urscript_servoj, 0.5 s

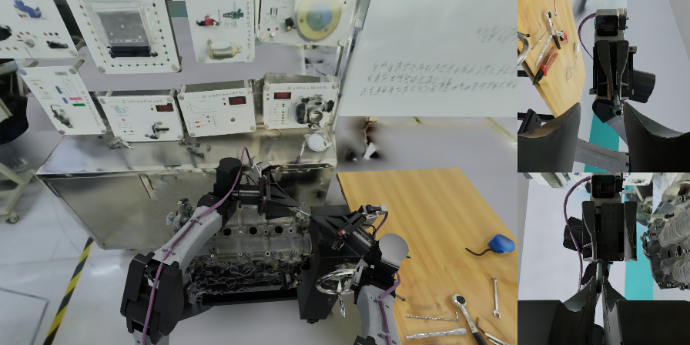R joints -29 73 36 49 -65 104, 332 -202 317, 80 59 10, 5 9 -99, 5. L joints -24 116 98 1 67 -71, 374 -144 308, -4 -99 -11, -6 -11 99, 42. Camera -50 -34 888, 70 -4 -72, -7 -100 -1
servoj([-0.5016, 1.2727, 0.6297, 0.8620, -1.1265, 1.8141]) # right
rq_move(241) # right
servoj([-0.4262, 2.0246, 1.7140, 0.0135, 1.1762, -1.2427]) # left
rq_move(133) # left

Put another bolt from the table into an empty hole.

servoj([-0.4971, 1.2571, 0.6325, 0.8579, -1.1054, 1.8085]) # right
rq_move(255) # right
servoj([-0.4578, 1.9597, 1.6471, 0.1282, 1.1336, -1.3323]) # left
rq_move(132) # left
